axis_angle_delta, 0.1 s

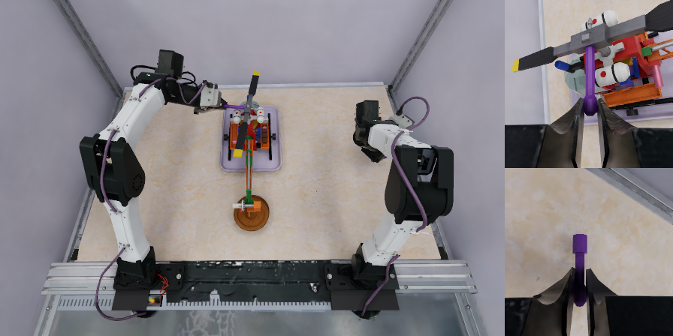R 372 -424 69, 24 -70 -68, -87 -46 16, 12. L 474 90 212, 14 -88 -45, -85 13 -51, 14. Camera -114 -18 855, 49 2 -87, 0 -100 -2

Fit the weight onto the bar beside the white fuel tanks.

right position: 1.3 3.5 2.4; rotation: 0.41 0.26 0.87 15.9; gripper: 0.0
left position: 0.0 0.0 0.0; rotation: -0.12 0.94 -0.32 0.1; gripper: 0.0
